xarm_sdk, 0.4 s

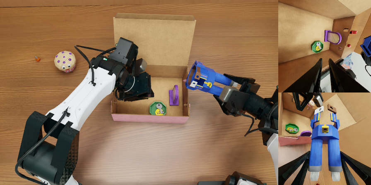R 306 -224 179, 69 59 -41, 68 -34 65, 65. L 304 -1 127, -5 -58 -81, 2 -81 58, 15. Camera 23 42 902, 35 -1 -94, -3 -100 0
right.set_servo_cartesian([306.0, -223.5, 179.0, 122.2, -40.0, 108.7])
right.set_gripper_position(633)
left.set_servo_cartesian([303.5, -0.8, 126.5, 144.2, 3.3, -0.7])
left.set_gripper_position(143)

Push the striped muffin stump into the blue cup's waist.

right.set_servo_cartesian([306.0, -223.5, 179.1, 122.1, -39.9, 108.7])
right.set_gripper_position(232)
left.set_servo_cartesian([336.9, 54.1, 151.6, 149.3, -4.0, 4.2])
left.set_gripper_position(142)
